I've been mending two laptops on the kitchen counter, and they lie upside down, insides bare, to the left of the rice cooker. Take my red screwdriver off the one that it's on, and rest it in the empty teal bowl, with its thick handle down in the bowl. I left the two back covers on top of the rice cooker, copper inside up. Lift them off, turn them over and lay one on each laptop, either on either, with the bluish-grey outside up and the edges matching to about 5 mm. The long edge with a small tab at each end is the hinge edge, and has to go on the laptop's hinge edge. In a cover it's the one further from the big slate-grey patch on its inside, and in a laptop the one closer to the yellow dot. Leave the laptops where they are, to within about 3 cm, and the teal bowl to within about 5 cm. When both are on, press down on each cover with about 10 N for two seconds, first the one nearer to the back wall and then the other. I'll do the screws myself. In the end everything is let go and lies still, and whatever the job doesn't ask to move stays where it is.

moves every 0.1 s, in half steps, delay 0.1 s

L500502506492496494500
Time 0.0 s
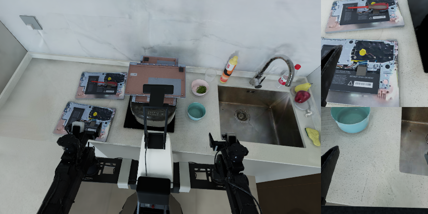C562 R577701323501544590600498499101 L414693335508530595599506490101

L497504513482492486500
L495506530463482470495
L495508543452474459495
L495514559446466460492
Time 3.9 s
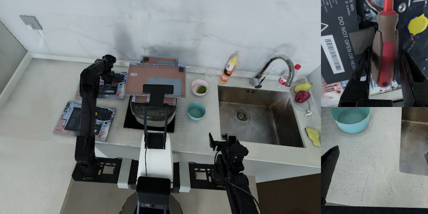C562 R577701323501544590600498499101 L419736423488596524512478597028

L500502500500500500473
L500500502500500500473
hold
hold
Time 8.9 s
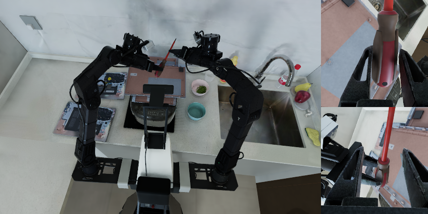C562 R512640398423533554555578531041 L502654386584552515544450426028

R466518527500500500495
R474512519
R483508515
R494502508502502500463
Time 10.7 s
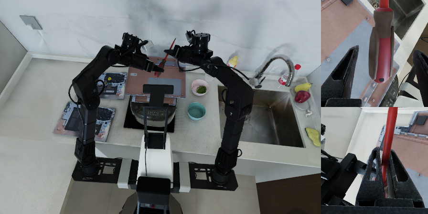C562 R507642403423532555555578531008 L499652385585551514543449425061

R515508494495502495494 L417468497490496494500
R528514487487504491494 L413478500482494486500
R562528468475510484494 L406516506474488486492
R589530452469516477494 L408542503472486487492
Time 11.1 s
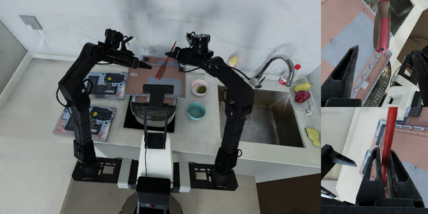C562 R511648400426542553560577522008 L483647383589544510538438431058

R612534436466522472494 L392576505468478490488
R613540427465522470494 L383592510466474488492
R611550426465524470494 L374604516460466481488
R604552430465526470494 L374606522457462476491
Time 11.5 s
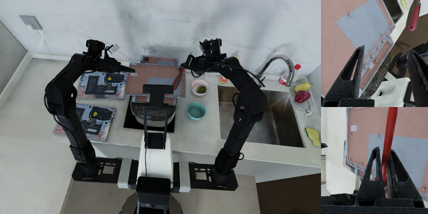C562 R532656387445568549576565495008 L463660385593534514537421452043

R605564434463532468494 L401618517448466474495
R605572436461538469494 L429624514439470472500
R603586444457548468494 L468604504451482480500
R598596456455556468494 L489576499466490490500
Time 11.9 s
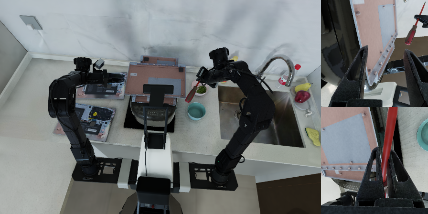C562 R550668377470586541581546463008 L450678387595524521527405486039

R584600472460560471494 L501534496484498496500
R574604483462562475494 L500510500
R564608494468562473494
R562610500474566470494
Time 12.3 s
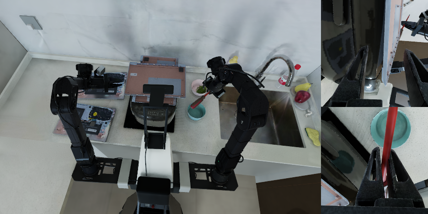C562 R566686372502597524561518423008 L450685387595523521524403497039

R550610503484562471494
R544606503490558470494
R531578498496540476494
R518554497498524484494
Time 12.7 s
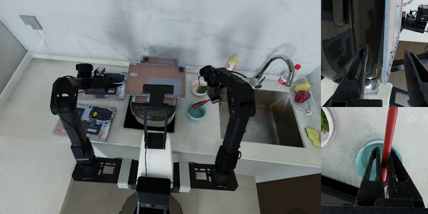C562 R576706373528596509524502403008 L450685387595523521524403497039

R510524498500512492494
R504508499
hold
hold
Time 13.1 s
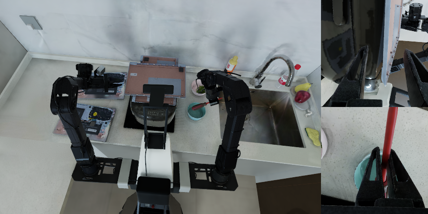C562 R578711373534594506516500401008 L450685387595523521524403497039

hold
R500508500
R502516500
R502534500
R504550499
R506556499
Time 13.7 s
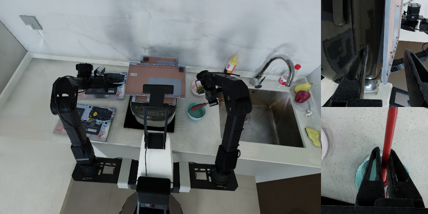C562 R577716374533594507516502401008 L450685387595523521524403497039

R507552496
R506540499
R503532497
R503522497
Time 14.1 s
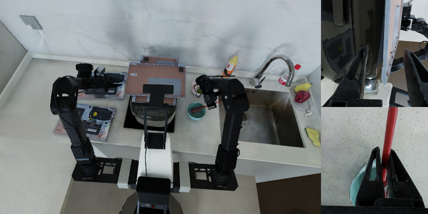C562 R578724374534594507516501401008 L450685387595523521524403497039

R503514497
R504508499498500500525
R502504500498500500525
R502502500498500500519
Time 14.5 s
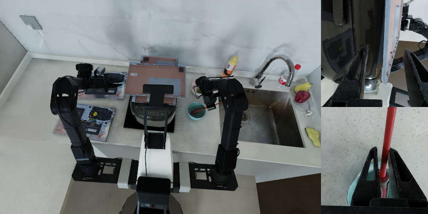C562 R578725373534594506516501401029 L450685387595523521524403497039

hold
hold
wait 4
R498490500
R496480499
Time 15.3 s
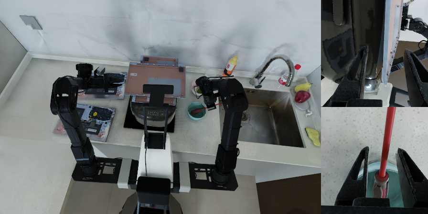C562 R579725373534594505516500401031 L450685387595523521524403497039

R490454501
R484434500
R480420503
R478418504
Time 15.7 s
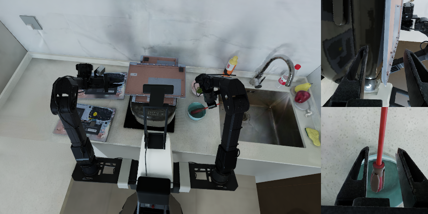C562 R577718372534594504516498401031 L450685387595523521524403497039

R480420503
R480422503
R486440502
R488458503
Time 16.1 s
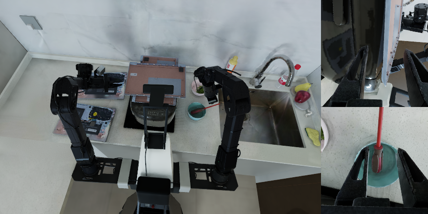C562 R573702372533594504516499401031 L450685387595523521524403497039

R494480501
R497492503
hold
hold
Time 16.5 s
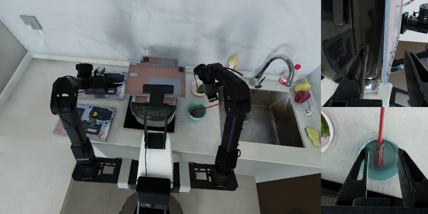C562 R573700372533594505516500401031 L450685387595523521524403497039

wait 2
L508502500501500498500
L514502498500500494500
L530506496499500490500
L540508496499502488500
L545506497502502493500
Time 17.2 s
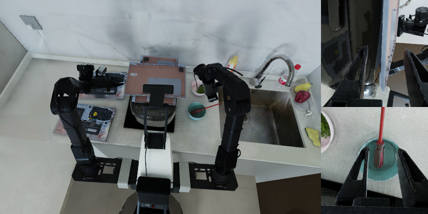C562 R573700372533594505516500401031 L454685388596517522518402496039

L541506500
L539500500
L537500501
L529502499
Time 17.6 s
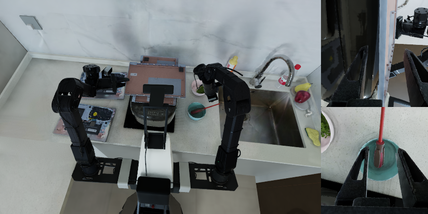C562 R573700372533594505516500401031 L460685389596517522518402496039

L520500499
L510500499500502500484
L506502499498502500484
L503502497498502500468
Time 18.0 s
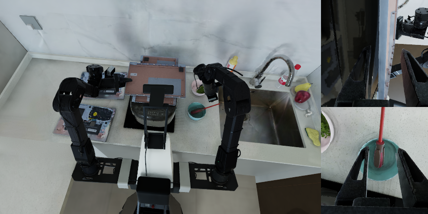C562 R573700372533594505516500401031 L463686389596517522518402497024

L501500498500502498476
L502500500500500498489
L501500498500500500493
L503498497500502500493
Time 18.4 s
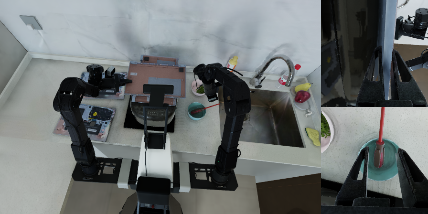C562 R573700372533594505516500401031 L463686389596517522518402497008

L501500498500502500493
hold
hold
R498498500500488502500 L501490498500500498493
R496496501503478503500 L502480500499500496493
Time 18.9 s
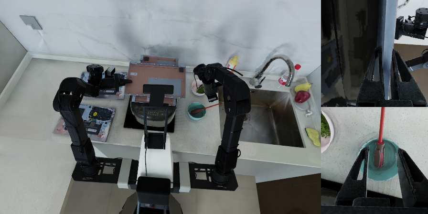C562 R572700373533594506519500402031 L463686389596517521518402497008

R489494499506456507500 L502456500500500494493
R485492498506438509500 L502434500504502491493
R483492496510432508500 L494408501516496492493
R483492496514430507500 L487398505524490496493
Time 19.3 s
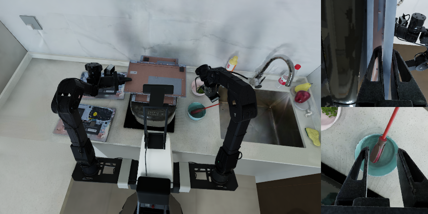C562 R570698374524595522556505417031 L463678389597513522513401499008

R482494494517430504500 L473382507538476505493
R484494494521432503500 L462372506549468512493
R483496492525432500500 L455366495553464515493
R483496492526432497500 L453368487550462516493
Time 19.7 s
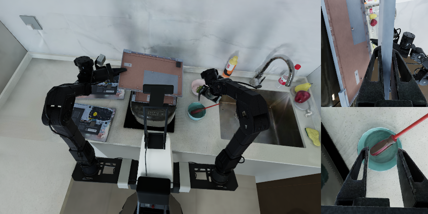C562 R565696374505590543590515458031 L457657390589511544523406476008

R481498490530432494500 L445378473544456520493
R481498490535432491500 L441384464543454522493
R478498487536434489500 L429400450539448529493
R478498485537434484500 L424418437532444535493
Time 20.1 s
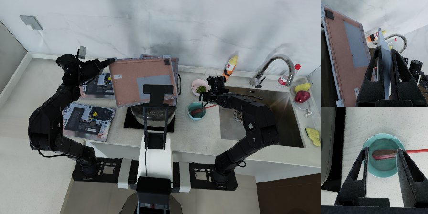C562 R560695373486580559599513505031 L447639386572509569545418464008

R478498485539436482500 L417450428521446542493
R478498485539440482500 L416476429512450548493
R476500486539444482500 L412506432500456556493
R476500486538446480500 L417520433493464560493
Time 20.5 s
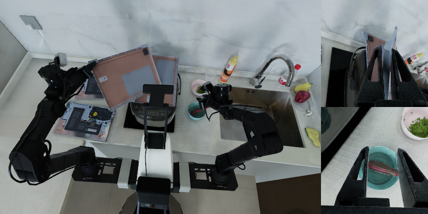C562 R554693371465565568586493551031 L430632373538516591578442478009

R475502484540448479500 L410534439486466566492
R473500482544448478500 L406546442479468570490
R470500481545448476500 L414546446473478571487
R468502481545448476500 L427546449467488571484
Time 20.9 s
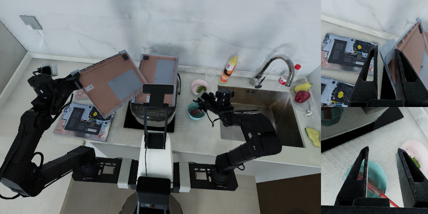C562 R548691369447550569557461572031 L413634362505531595597477502018

R467502484548450477500 L429562456457488575482
R467502484548450479500 L430572460450490577480
R464502482551450481500 L440588468439494576477
R463500483555452480500 L445606473426496581475
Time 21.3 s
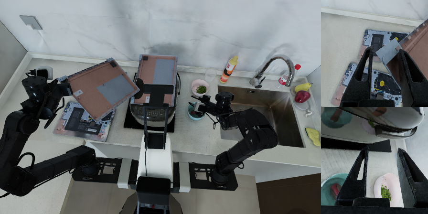C562 R540690366429536561520428566031 L401635355486539591599507513027

R460498481558454483500 L448640474406496590474
R456496480561454486500 L447672470383494600473
R454496481561456488500 L449704462364492605472
R452496481558458491500 L449740453341488613472
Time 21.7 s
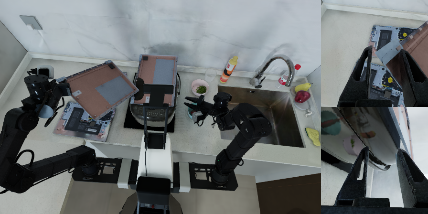C562 R531687362413520546491403524031 L399637355481542589598512515029

R463498485542470495500 L448754449334488615490
R475500490527480499500 L447766446326486619490
R488500495512490499500 L447766446326486619490
R497502497 L449766445326486617490
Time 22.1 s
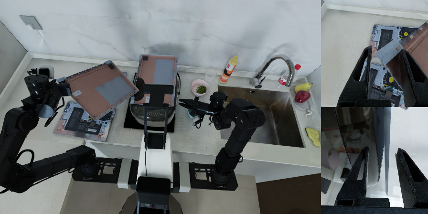C562 R526687360407513535487401501031 L396647352470555578594533512021

L474692470370488581479
L488578485435500546500
L494510493488500511500
R500500500 L500500500500500500500
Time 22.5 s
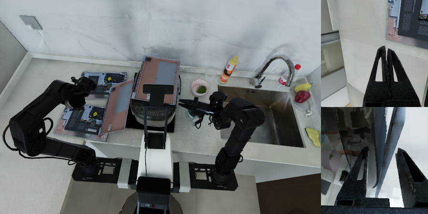C562 R526687360407513535486401502031 L393672349443574536576564487000

L500500500
hold
hold
hold
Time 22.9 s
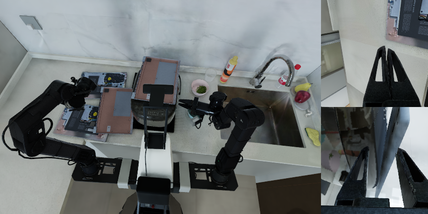C562 R526687360407513535486401501031 L393672349444574536576564487000

hold
hold
hold
hold
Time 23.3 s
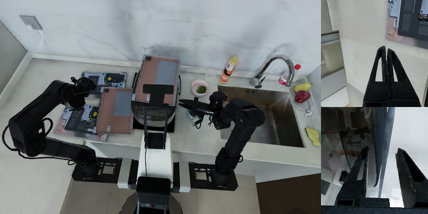C562 R526687360407513535486401501031 L393672349444574536576564487000

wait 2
L505512511501496496514
L510524522501492489508
L520556546504486474518
L526580568505484462512
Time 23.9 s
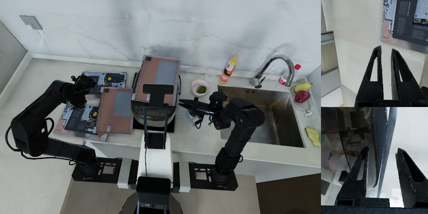C562 R526687360407513535486401501031 L396676353450579536583556492013

L523598583509484448525
L521604588514488441518
L509596576514490443521
L506590564513492445513
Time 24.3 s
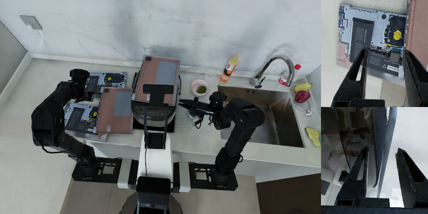C562 R526687360407513535486401501031 L402692369479589541597523499039

L503588559513492439517
L503592561512492435511
L498590554510490433507
L500584548510494433500
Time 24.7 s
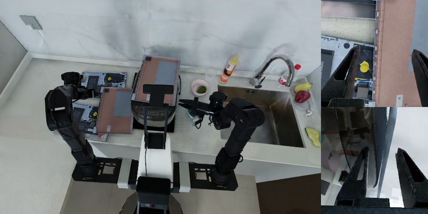C562 R526687360407513535486401501031 L405710384523582552596472502059

L497578538508496436500
L498574532508500436500
L496556517504500453500
L496540507501500473500
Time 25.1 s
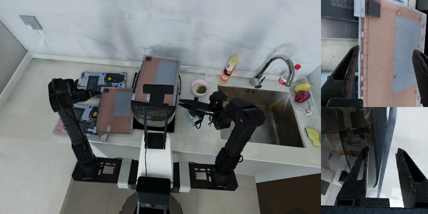C562 R526687360407513535486401501032 L405723391554562556576435499060

L499514504503500487500
L499506502
hold
hold
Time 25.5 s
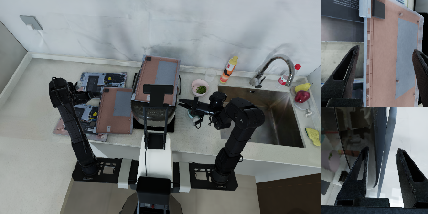C562 R526687360407513535486401501032 L405725392557559557573431498060

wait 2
L503506497
L506510499
L510524499498502500500
L515536502
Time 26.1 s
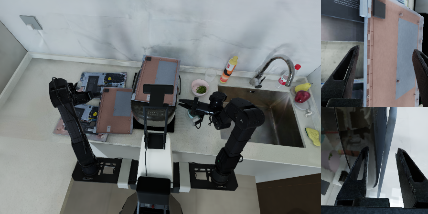C562 R526687360407513535486401501032 L406726392557558558573431497060

L516540500496502501500
L514538498
L510530499
L510524499
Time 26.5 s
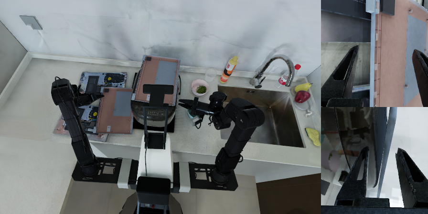C562 R526687360407513535486401501032 L408732392558559557573431498060

L514514498
L520508499
L524504498
L524502498
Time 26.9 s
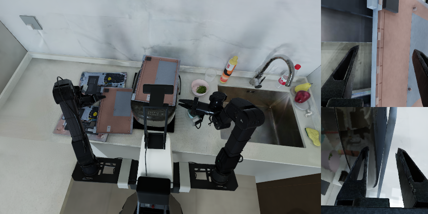C562 R526687360407513535486401501032 L410735392557559557573431498060

L522500498
L523500500
L517500502
L513500501
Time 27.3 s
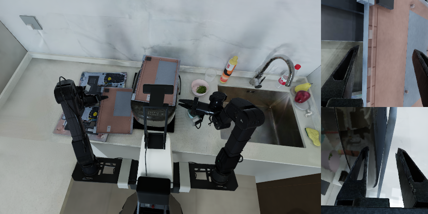C562 R526687360407513535486401501032 L414735392557560556573431499060

L508496500
L506492499
L504480499499500502496
L504472501
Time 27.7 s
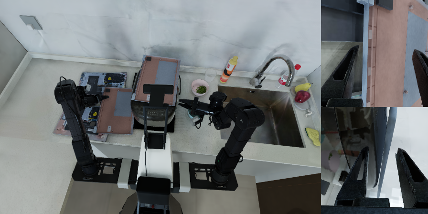C562 R526687360407513535486401501032 L414734392557560556573431499059

L507458502501500504492
L508452506503502505494
L512444505503502505491
L514442505503502505493
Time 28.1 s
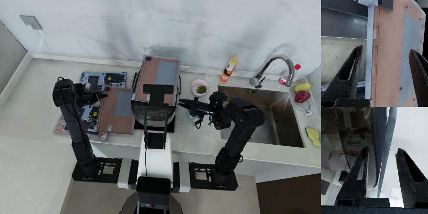C562 R526687360407513535486401501032 L415727391555562555574433501049

L518440506503502505490
L522442507503502505493
L526444506503502505491
L530446505503502505493
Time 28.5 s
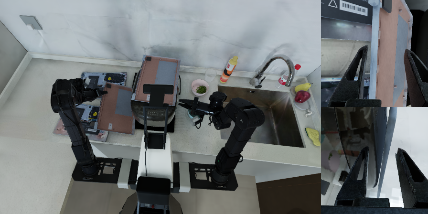C562 R526687360407513535486401501032 L419716392553564556577436501037

L534446506501502506490
L536448505501502506493
L541450506503504505491
L543454505503502505494
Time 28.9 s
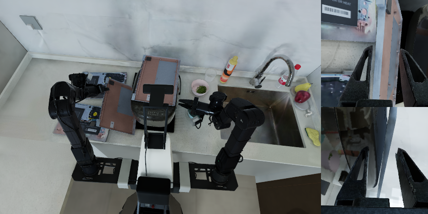C562 R526687360407513535486401501032 L424708392550566556579439501026

L545458505503502503491
L547462504503504503494
L536472503503504503495
L525480502
